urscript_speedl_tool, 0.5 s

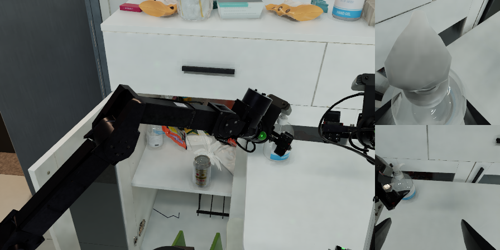R 336 382 547, 12 51 85, 99 0 -15, 88. L 245 540 735, 67 53 51, 60 1 -80, 73. Camera 609, 0 56 83, 100 0 0

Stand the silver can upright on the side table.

speedl(in_tool([0.000, 0.000, 0.000, 0.00, 0.00, 0.00]), a=5) # right
rq_move(0) # right
speedl(in_tool([0.001, 0.000, -0.008, 0.00, 0.01, 0.00]), a=5) # left
rq_move(1) # left
